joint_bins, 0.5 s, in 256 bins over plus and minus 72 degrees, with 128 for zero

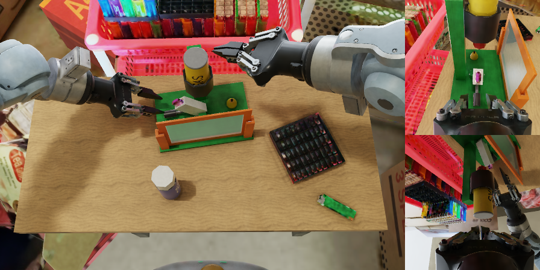R joints -118 -25 93 119 -85 23 12, 487 -32 805, 43 75 -50, -86 50 0, 4. L joints -58 -43 115 -94 -76 -1 37, 487 98 593, 9 -70 -71, -99 -15 1, 33. Camera 136 -29 1364, 34 4 -94, -1 -100 -4

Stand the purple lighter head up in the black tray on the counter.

128 128 128 128 128 128 128 9 126 121 124 127 126 140 125 84
